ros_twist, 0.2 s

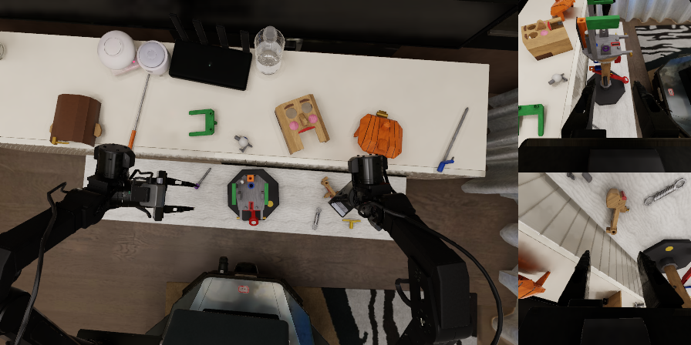R 388 -254 40, 10 3 -99, -74 68 -6, 52. L 352 116 150, 0 -92 -39, -100 0 0, 46. Camera 384 -34 870, 5 1 -100, 8 -100 -1

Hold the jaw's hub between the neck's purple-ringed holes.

right_twist: {linear: {x: -0.014, y: -0.020, z: -0.117}, angular: {x: 0.03, y: 0.07, z: -0.24}}
right_gripper: {position: 0.052}
left_twist: {linear: {x: 0.000, y: 0.000, z: 0.000}, angular: {x: 0.00, y: 0.00, z: 0.00}}
left_gripper: {position: 0.046}
